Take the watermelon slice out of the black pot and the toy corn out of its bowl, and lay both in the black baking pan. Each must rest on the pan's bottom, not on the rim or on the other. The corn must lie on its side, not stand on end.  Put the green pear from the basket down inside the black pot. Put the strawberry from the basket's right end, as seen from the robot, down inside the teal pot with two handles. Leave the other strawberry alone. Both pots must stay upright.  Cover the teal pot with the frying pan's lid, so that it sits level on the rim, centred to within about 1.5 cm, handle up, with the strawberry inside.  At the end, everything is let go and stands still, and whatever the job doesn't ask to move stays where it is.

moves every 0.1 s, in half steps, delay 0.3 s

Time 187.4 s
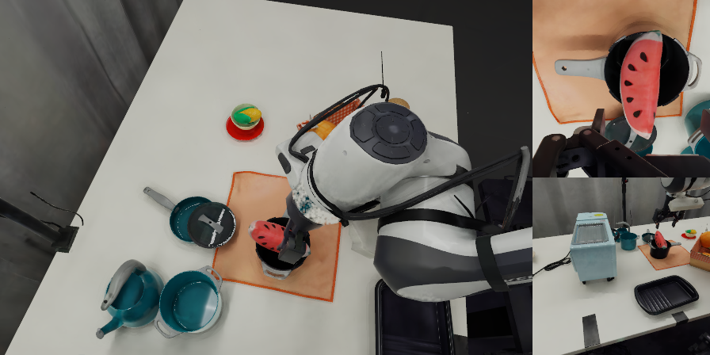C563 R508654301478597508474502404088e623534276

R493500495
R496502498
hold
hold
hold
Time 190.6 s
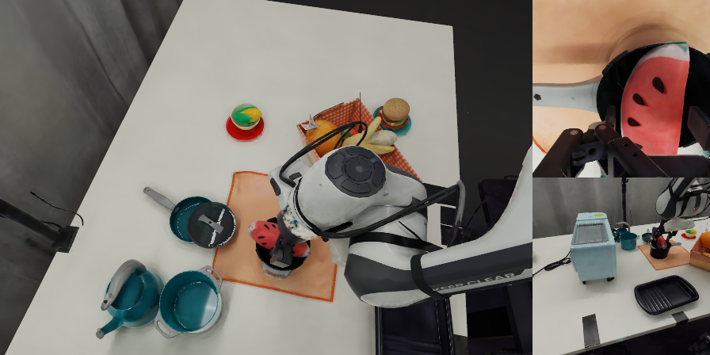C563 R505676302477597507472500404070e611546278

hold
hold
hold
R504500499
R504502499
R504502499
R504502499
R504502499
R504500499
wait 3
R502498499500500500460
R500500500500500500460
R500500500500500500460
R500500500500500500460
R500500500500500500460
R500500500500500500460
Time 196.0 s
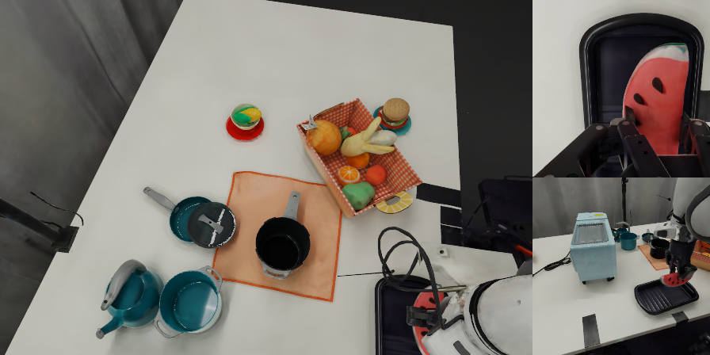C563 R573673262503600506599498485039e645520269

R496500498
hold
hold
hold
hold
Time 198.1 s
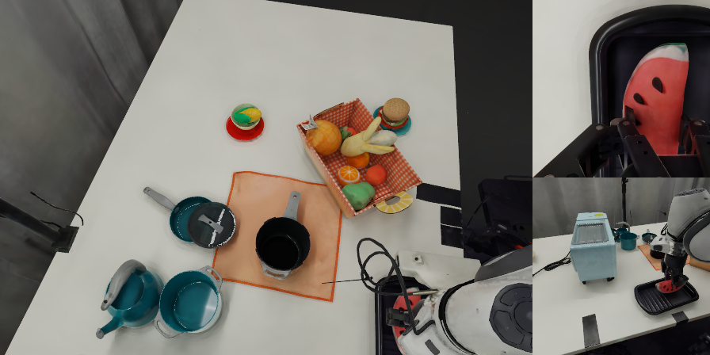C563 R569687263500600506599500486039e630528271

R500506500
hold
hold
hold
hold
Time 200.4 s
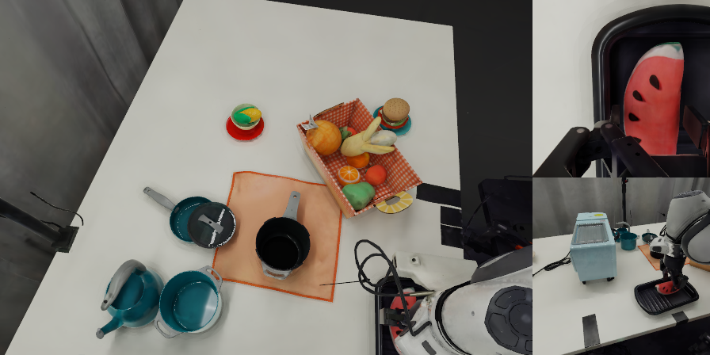C563 R568688263500600507599501486062e630528270

R490412553500544506487
R480440575499566508490
R474464586499584511500
R466482590498594513500
R458490589497598515500
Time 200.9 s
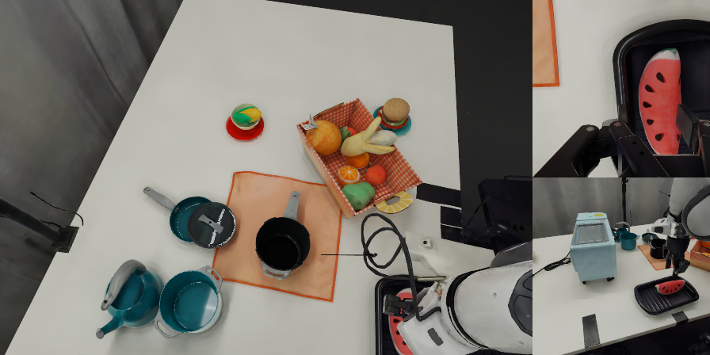C563 R563672267497600508596505474050e640522271

R449494588496600517500
R445498587496600520500
R442502586494600521500
R439506586491598521500
R438506585491598521500
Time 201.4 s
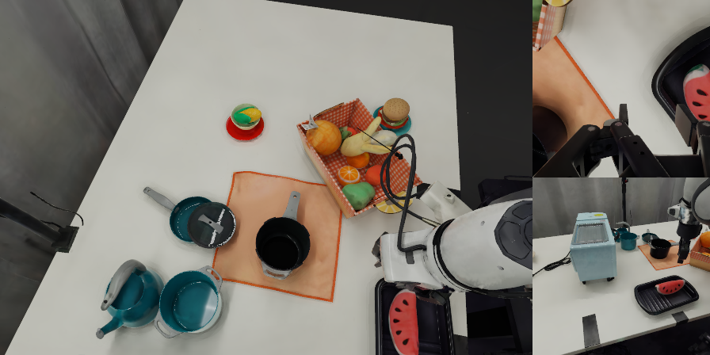C563 R556666284493599511564513424049e642521273

R435506584490598522500
R435506584488598523500
R435506584488598523500
R437508583485598523500
R435508584485598523500
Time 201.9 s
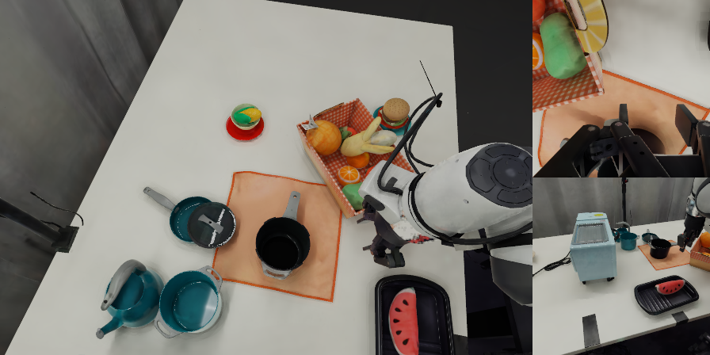C563 R546664302486598514504515401049e638523276

R434508586484598524500
R434508586482598526500
R434508586482596526500
R434510589481596527500
R434510589481596527500
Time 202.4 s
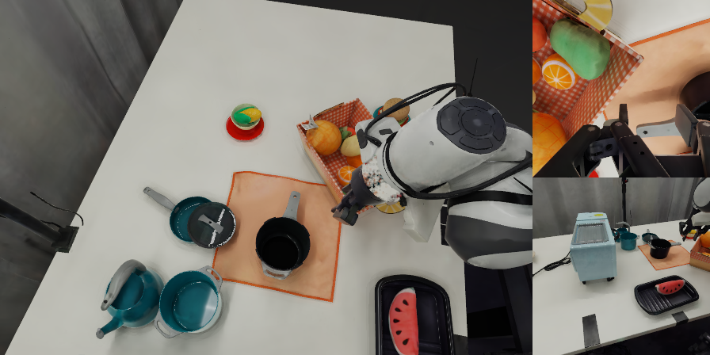C563 R536661319480597517443503418049e632527278

R433510591479594528500
R433510591478594527500
R433510591477594528500
R432510593475594529500
R433512591475594529500
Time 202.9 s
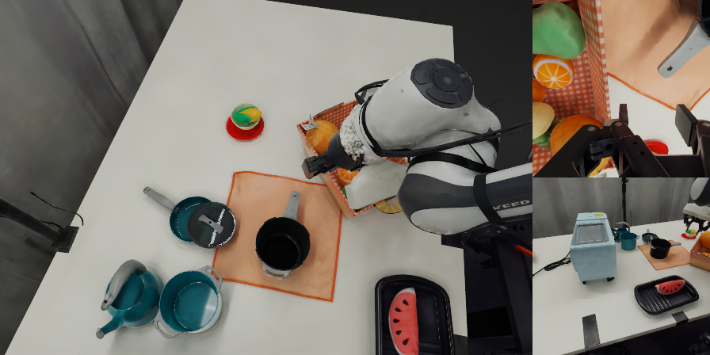C563 R525659335474595519408481466049e625532280

R433512594472592529500
R434514596471592530500
R434514596468590530500
R434514596466590531500
R433514594464590531500
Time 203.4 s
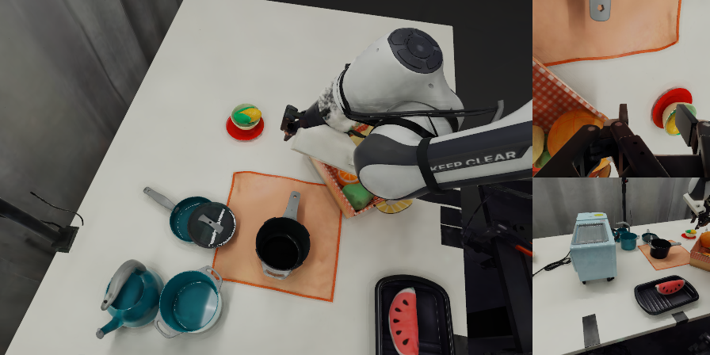C563 R515656353467591523412461527049e618540282

R432516593462588533500
R429524592461588534500
R428534594462588535500
R429564590467572529500
R430592584473556523500
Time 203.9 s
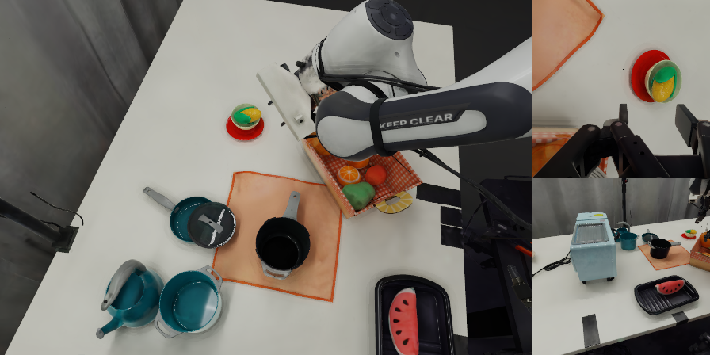C563 R505654370462589526452457577049e610550286

R446616560482534516500
R462628538489518509500
R472602516491508505500
R475566505494502505500
R477532501495502507500
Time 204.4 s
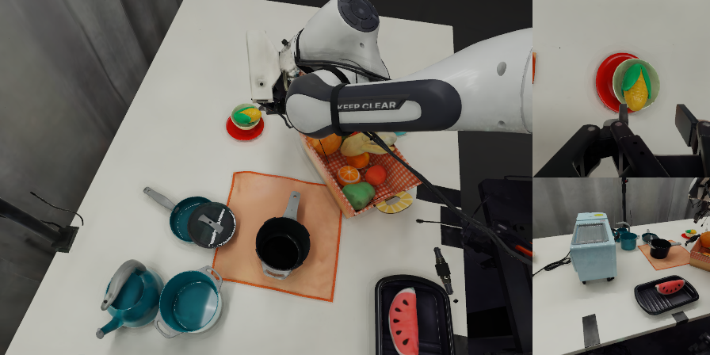C563 R497663385460587528493466594049e603565293

R482514500494500508500
R486510499494500508500
R492514499494500505500
R496516501
R497516500
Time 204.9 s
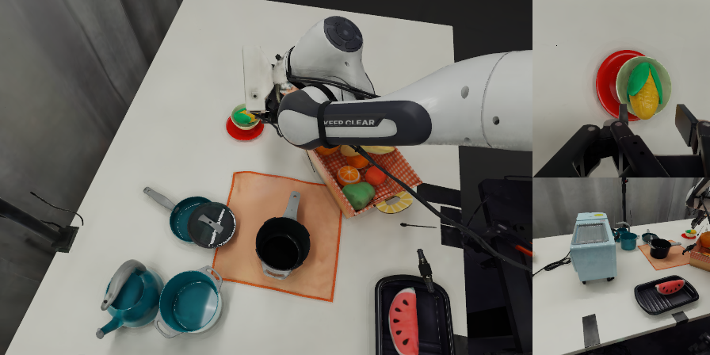C563 R495671386460587528495467594049e601575296

R497512497
R497506497
hold
R500496497
R502496499
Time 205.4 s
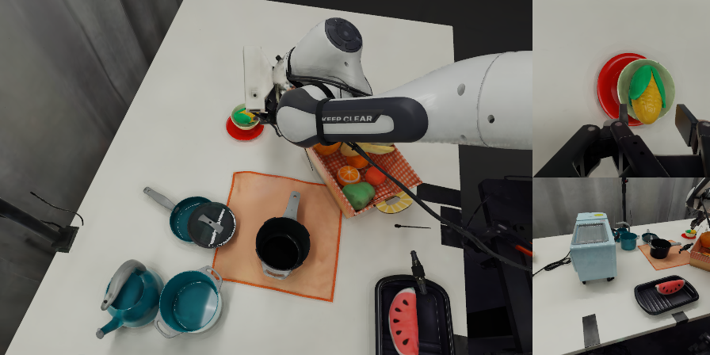C563 R494674387458587527496469595049e601576297

R504498499
R504498499
R504498499
R504498499
R504498499
R504498499
R504498499
R503498497
R503498497
R503498497
R503498497
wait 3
R504500499
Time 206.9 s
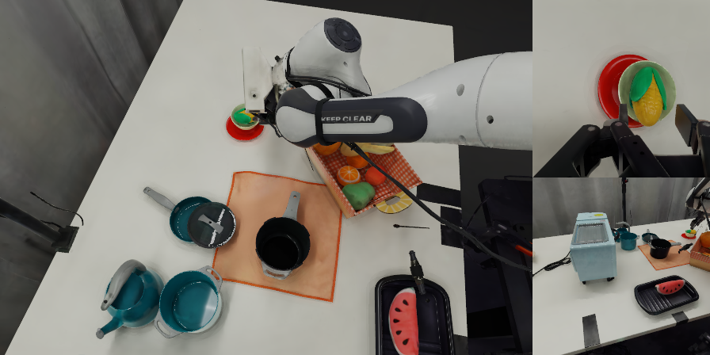C563 R493673386458587526495469595049e601577297

hold
hold
hold
hold
hold
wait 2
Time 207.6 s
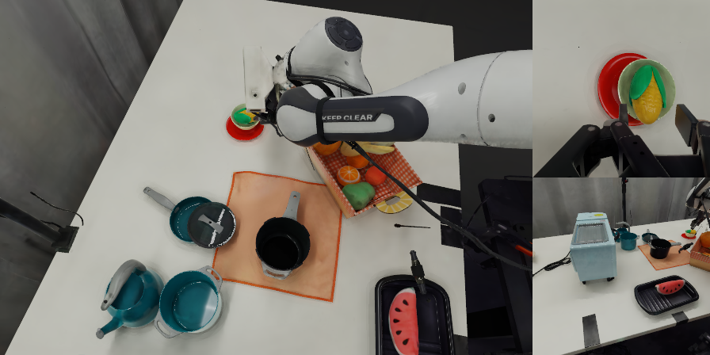C563 R494673386458587526495469595049e601576297

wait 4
R487518516500508500500
R474534531500516500500
R467546536501516502500
R460554537503514500500
R458560531504508502500
R458560528504506502500
R464556526
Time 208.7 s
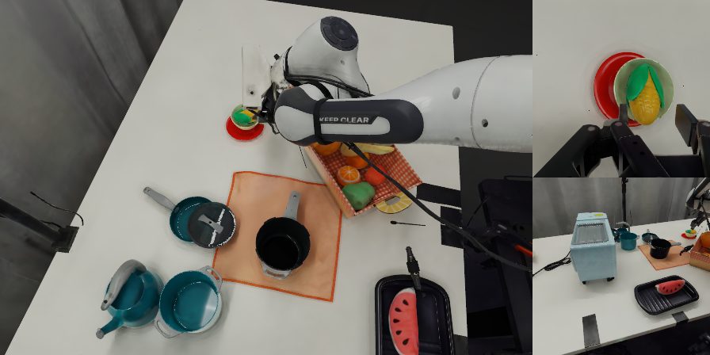C563 R493675388460587527500471596049e601580298

R471552525
R476540521
R480528517
R482518513
R485512510
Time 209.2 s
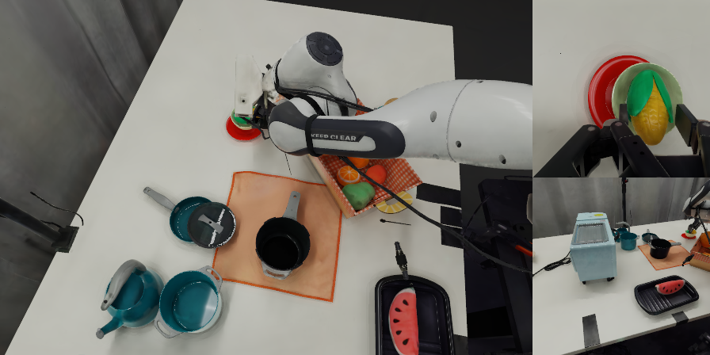C563 R490683391460587529502470595049e600591301

R487512509
R489512509
R488510508
R484500503
R480488498
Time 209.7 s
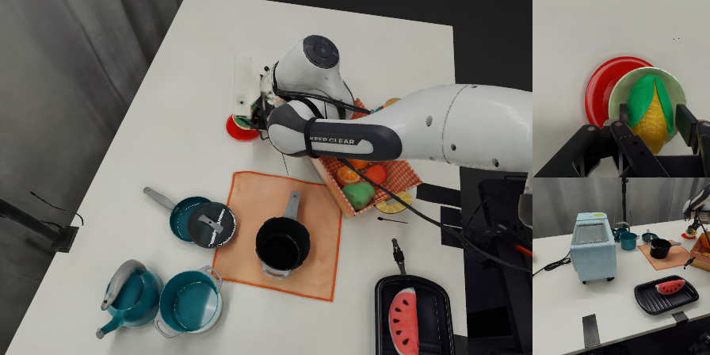C563 R489686392461587529502470595049e601595302

R483486496
R489486496
R494490500
R500494500
hold
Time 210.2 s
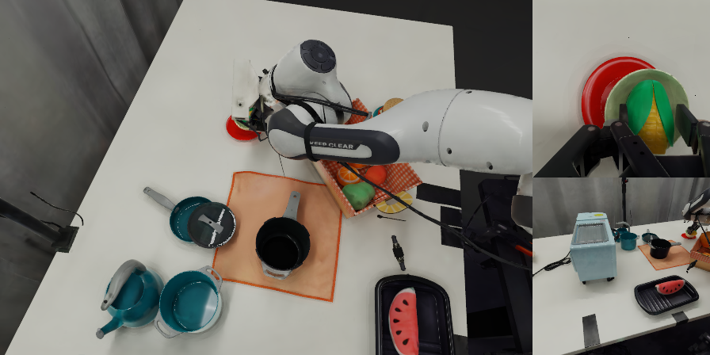C563 R488687393460587530503469595049e601599303

R503500500
hold
hold
R503500500499500498460
R502500499499500498460
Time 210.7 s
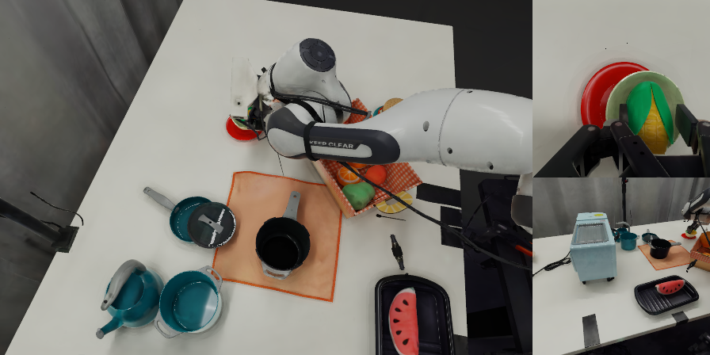C563 R487686393460586530503469595049e601599304

R502498499500500500460
R500498500500500500463
R500498500500500500469
R500498500500500500469
R500498500500500500469
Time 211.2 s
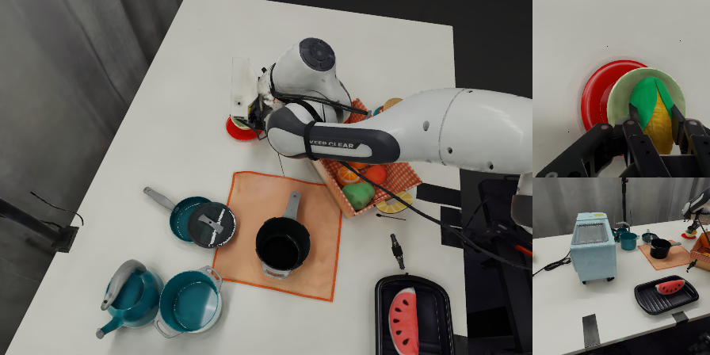C563 R487687393460587530503469595032e601599304

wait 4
R505472496
R508446493
R511414491
R512392487
R528370462499496496490
R543360439501492492490
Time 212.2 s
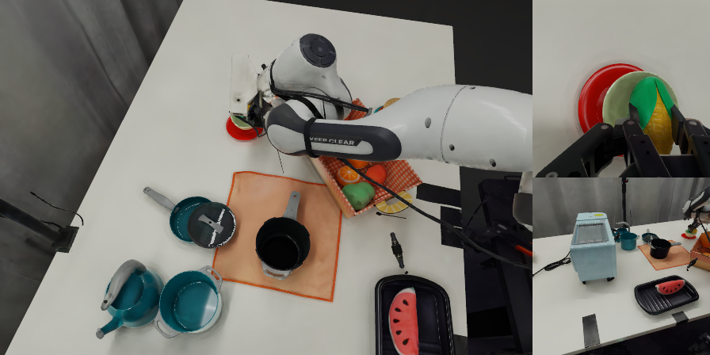C563 R487683393459586530504469595032e601596303

R569384399512470477490
R590412365524450461490
R609458338531434450490
R621490328534428444490
R628510327534424444490
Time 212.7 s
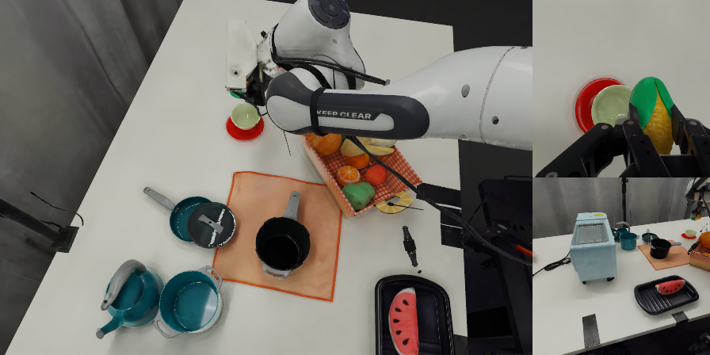C563 R487658389460586532497463593032e601576295

R631514333534422444490
R632510337531420444490
R629504340528418444490
R624500341526418444490
R618498343523416444490
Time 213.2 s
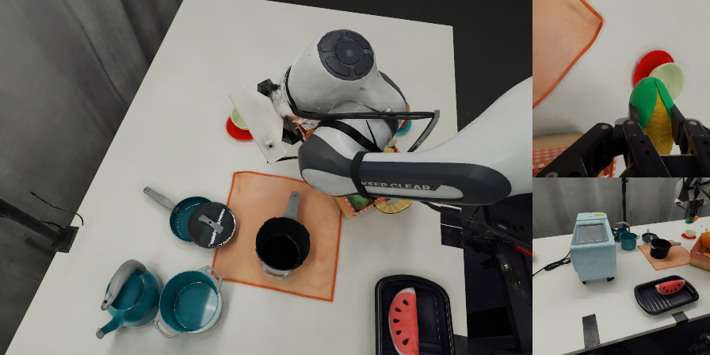C563 R502656360476589537445456570032e606554272

R617498344519416442490
R615500346516418439490
R614498347512418437490
R611496347508420435490
R607496348505420435490
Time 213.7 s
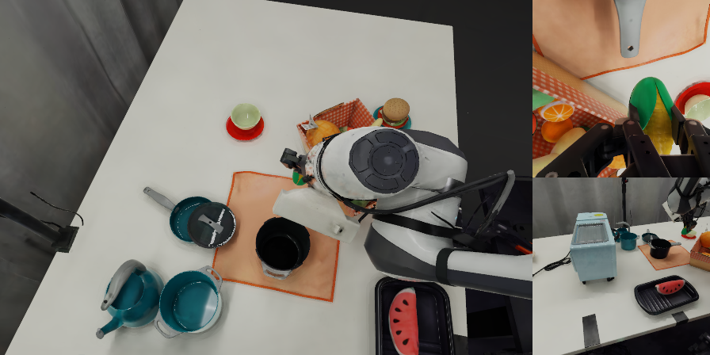C563 R521658331490588546406476525032e617542254

R604496351502420435490
R602496352498420433490
R601496350497420432490
R600496349493422430490
R595498347491422428490
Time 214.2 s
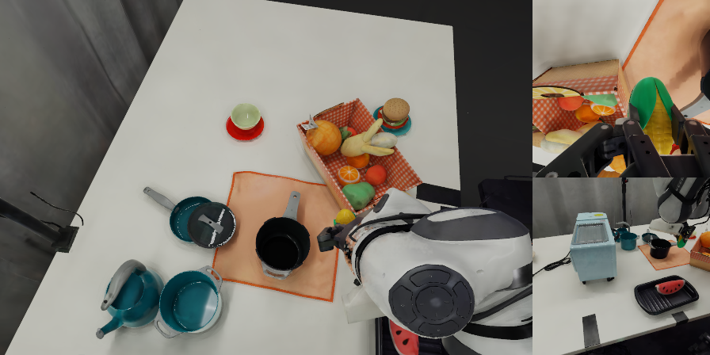C563 R539659302504585552404518477032e629534244

R594498348489424428490
R592498350487424427490
R589498352486426425490
R587498352483426425490
R579522359481434429490
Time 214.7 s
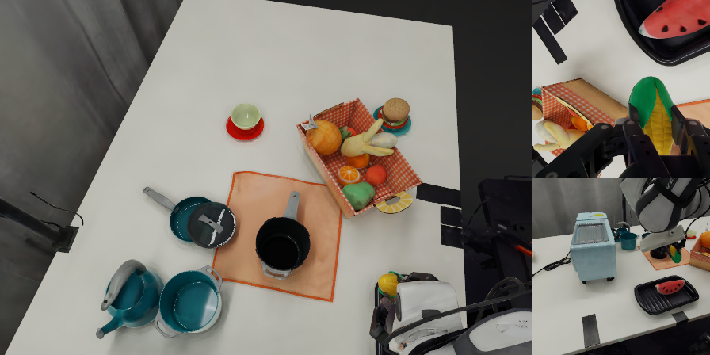C563 R557660273517581556441554440032e638529241

R574546362481442432490
R552572400485462452490
R530594437491480471490
R511578472494492484490
R497556487494496490490
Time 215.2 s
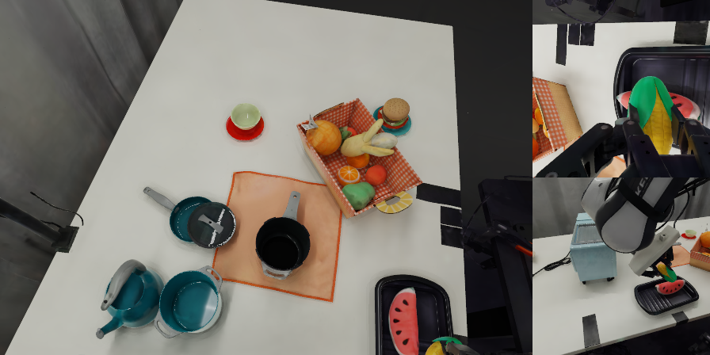C563 R573663247526576560497563422032e640530237

R491532489492498494490
R490518485489500496490
R493514482489500496490
R496514483489500496490
R497512487492500497490
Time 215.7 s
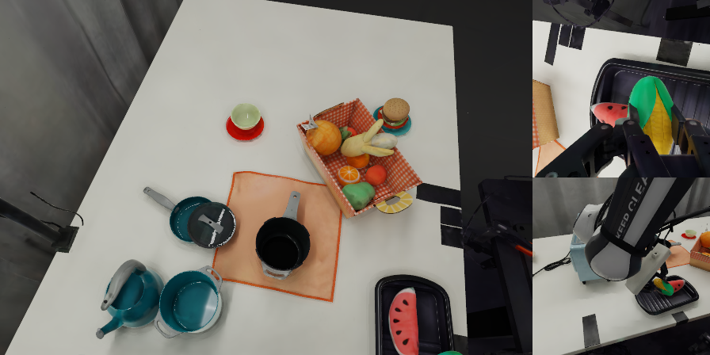C563 R577672244528572563507564423032e637536230

R498510491495500497490
R499508496
R499506498
hold
hold
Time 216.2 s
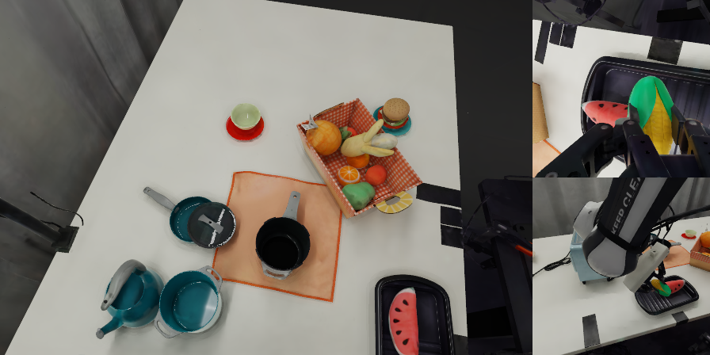C563 R576673242529575559508560420032e636536230

hold
hold
hold
R500512500
R499526498
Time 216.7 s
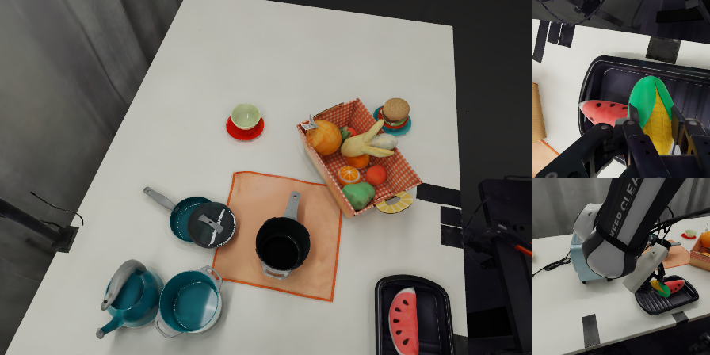C563 R576674241530575559508560420032e635537230

R499538498
R498546501
R498550501
R498550501
R500548500
R501548502
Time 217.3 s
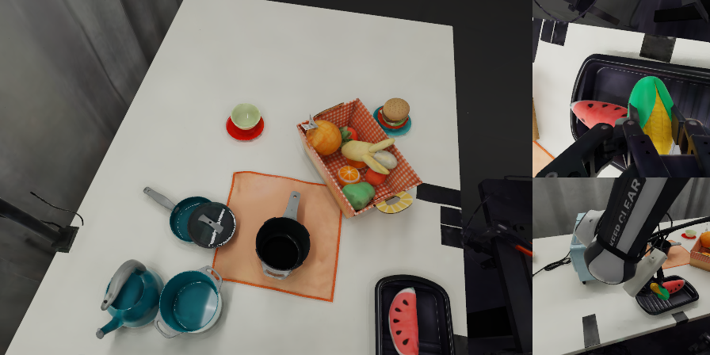C563 R576678241530575559508559420032e634540228

R500532500
R500518500
R499506498
hold
hold
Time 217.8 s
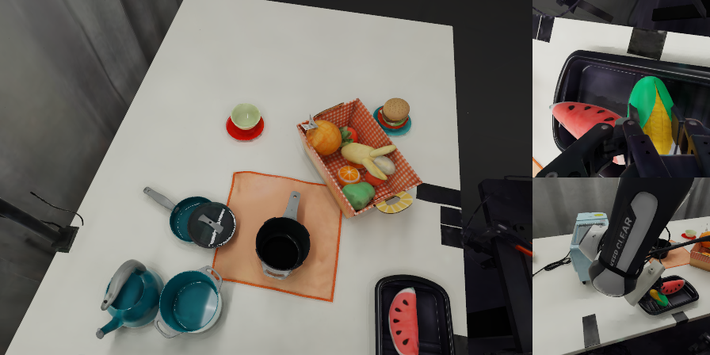C563 R576687241530575559509560420032e631544225

hold
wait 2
R500500500500502503519
R500500500500502503519
R503500500501500502519
R503498500500500500512
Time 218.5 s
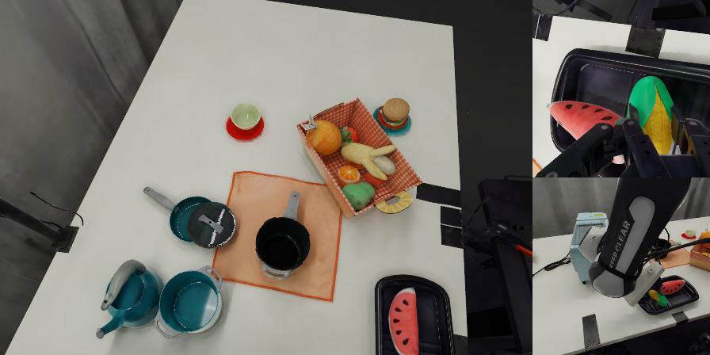C563 R576687241530575559509560420031e630545225

hold
hold
hold
hold
hold
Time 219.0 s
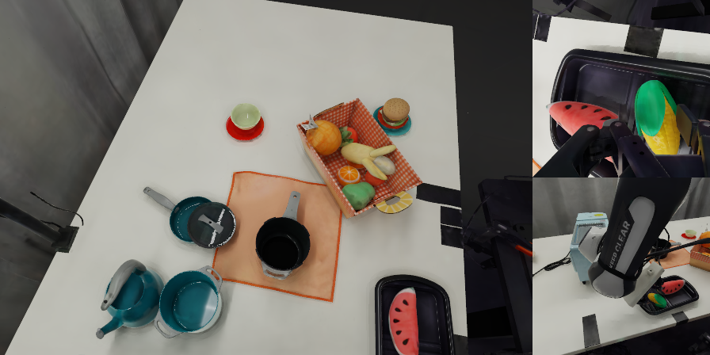C563 R576687241530575559508560420050e630545225

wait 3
R495480488
R491460474
R483434462
R478412453
R469382479499496498490
R465360509497492497490
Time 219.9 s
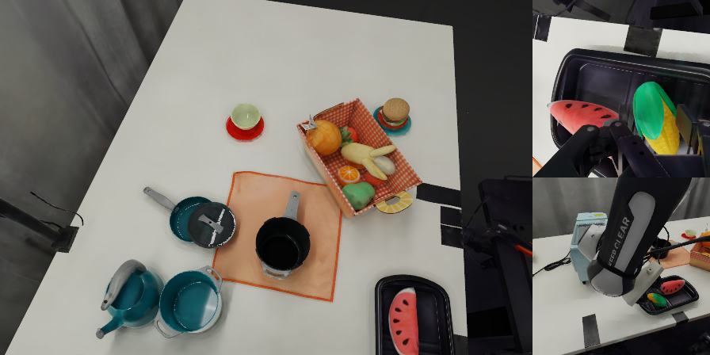C563 R576685240529575559508559420050e631544226

R463378574487480490493
R463402626476470484500
R471436669470462481500
R479460687465458480500
R484474687463456482500
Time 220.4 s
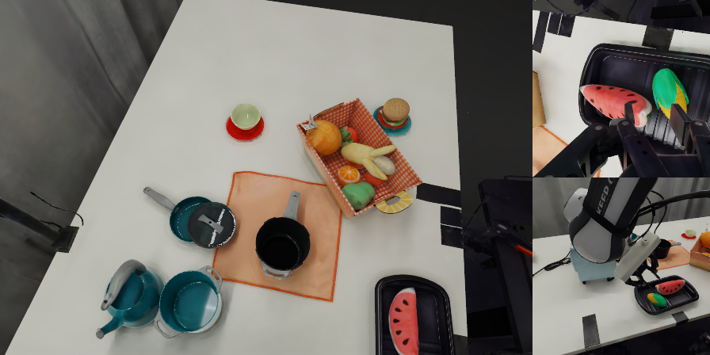C563 R569666239528578556511556418040e635535234

R486478678463452484500
R484476672463450487500
R481476669463450487500
R480474670464448489500
R475474671465448490500
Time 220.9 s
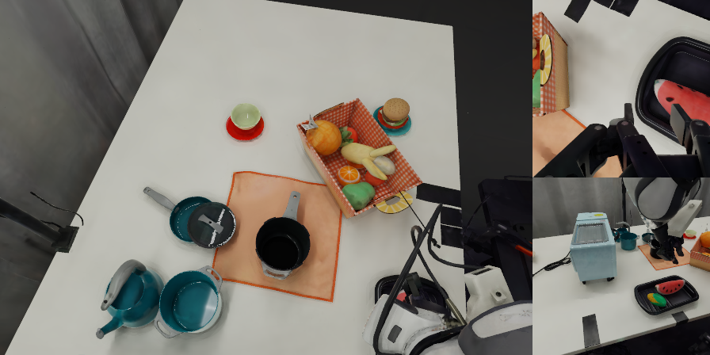C563 R563659274526585545536535413040e638526253

R474476672467448492500
R471478669467448492500
R467478668466448495500
R459478670468448496500
R454480674469446498500
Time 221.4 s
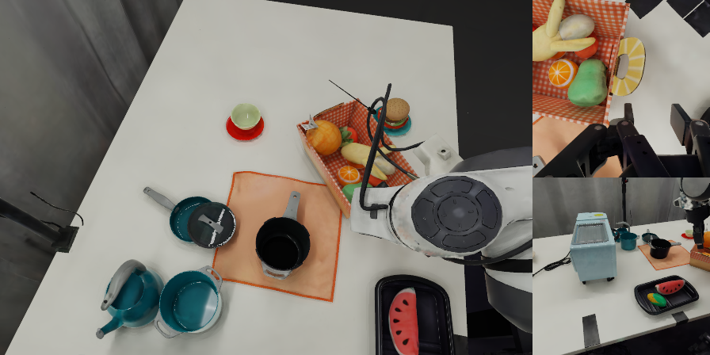C563 R561654308521592532561512422040e640522267

R449486678472446498500
R447492677472446498500
R445496679472446498500
R446520670473448497500
R443544664475450498500
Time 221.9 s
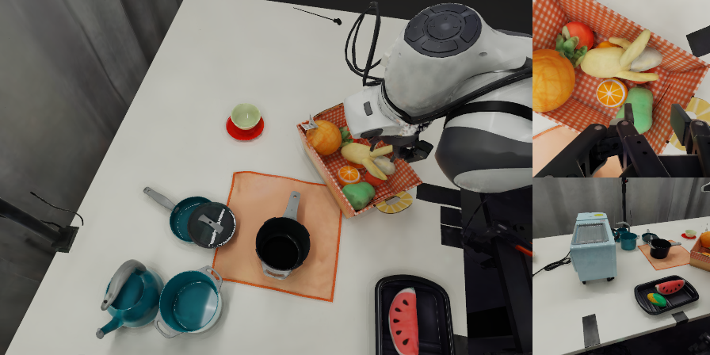C563 R558648341514598516582498443040e637524278

R450576617485464497500
R456600572489476496500
R461586528493484495500
R463558506497488497500
R467528502500490500500
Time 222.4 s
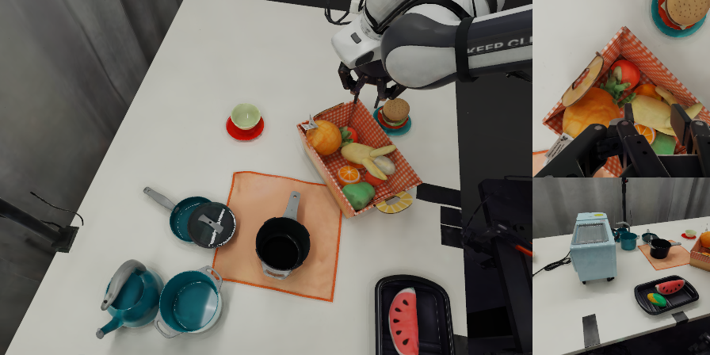C563 R555650371510599506593493465040e626534292

R471510503498492501500
R477506504498494501500
R480506504498494501500
R486510502
R491512502
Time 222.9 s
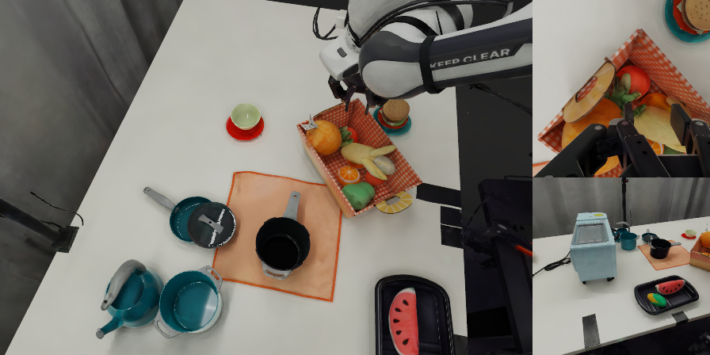C563 R552658373512599505594490468040e621540295

R497510500
R500504500
hold
R502494499
R502494499
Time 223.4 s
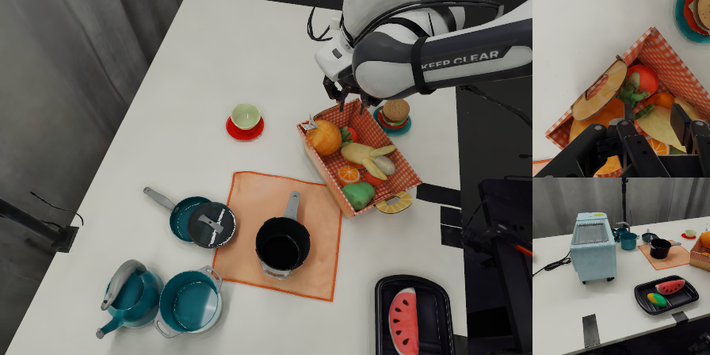C563 R550660373511599504595491471040e619542296

R504496499
R504498499
R504498499
R503498497
R503498497
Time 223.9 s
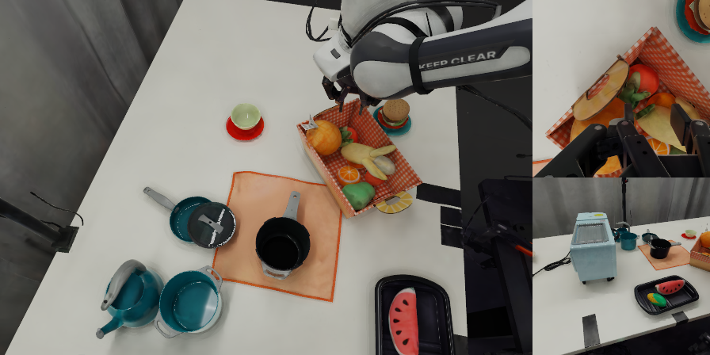C563 R549659374511599504595490471040e619542295

R502498496
R502498496
R502498496
R502498496
R502498496
R502498496
R503498497
R514510485516518513500
R525520474533536527500
R531532466539542530500
R536538459536538530500
R529536470523524520500
R519532489515514511500
R509528508508506506500
R500526518507504505500
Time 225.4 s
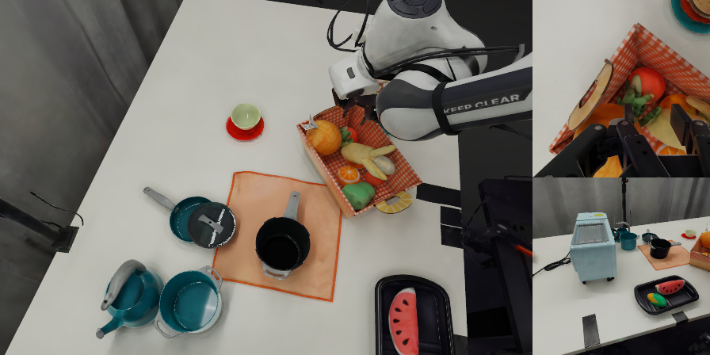C563 R552665370500598520588509453040e621538288

R493532522505502503500
R490540522
R487548522
R483550523
R481552524
